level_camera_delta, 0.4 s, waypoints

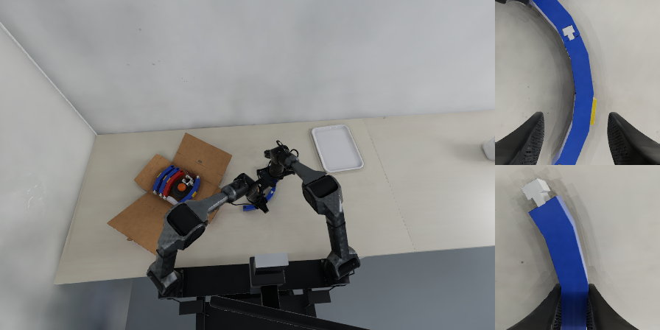R 122 1041 506, 0 100 0, 100 0 2, 18. L 44 990 390, 23 96 15, 55 0 -84, 50. Camera 1070, 0 87 49, 100 0 0

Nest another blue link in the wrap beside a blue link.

R500500500500500500482 L510506492499502501501
